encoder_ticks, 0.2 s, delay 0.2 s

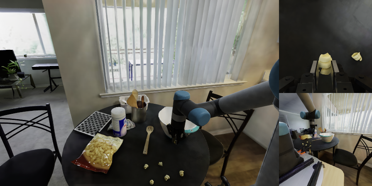R joints -176 -84 127 -132 -90 68, 423 161 169, 0 0 -100, -90 -43 0, 18. Camera -97 527 744, 88 -25 -41, -27 -96 0
41,1087,3488,544,1025,2821,18

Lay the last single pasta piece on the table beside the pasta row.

45,1271,3555,295,1025,2825,17
